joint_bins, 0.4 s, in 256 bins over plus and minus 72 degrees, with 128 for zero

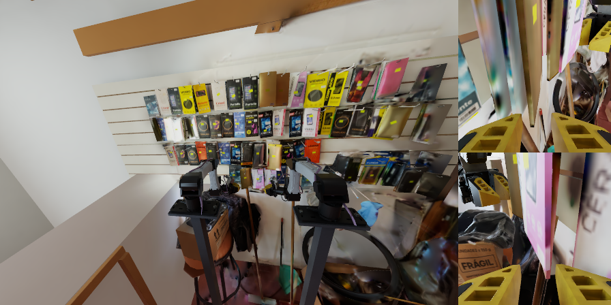R joints 3 190 96 76 -61 -16, 459 -79 48, 41 90 -15, 91 -41 0, 27. L joints 4 191 100 69 68 20, 472 129 46, 41 -90 -14, -91 -42 1, 23. Camera -411 1 694, 91 18 -37, 16 -98 -8

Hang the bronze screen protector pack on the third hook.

130 127 126 130 130 129 75 127 129 131 128 127 127 64
